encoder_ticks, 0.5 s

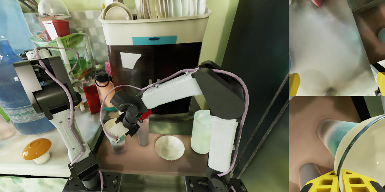R joints 65 99 66 -29 4 -83, 187 138 173, 26 40 -88, 48 73 48, 3. L joints 42 93 92 -82 13 61, 254 405 290, 24 -9 -97, -35 -94 0, 94. Camera -247 -6 633, 85 8 -52, 7 -100 -4
2785,3171,2798,1723,2089,1102,3,2524,3102,3090,1115,2200,2746,94

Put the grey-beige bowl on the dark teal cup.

2789,3215,2875,1637,2096,1103,0,2524,3102,3090,1115,2200,2746,94
